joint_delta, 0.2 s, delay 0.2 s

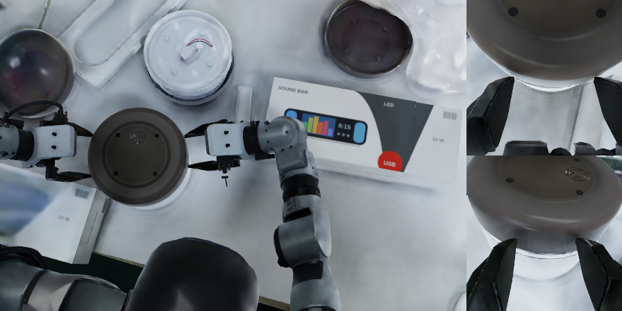R joints -78 2 21 78 -1 -30 81, 270 114 120, -33 85 -41, 91 40 10, 46. L joints 2 89 -7 23 -45 -21 -75, 207 288 120, 22 -63 -74, -96 -30 -2, 67. Camera 105 -11 978, 20 6 -98, 30 -96 0

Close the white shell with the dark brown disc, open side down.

R557483549252454701478499 L442488489518510503482499
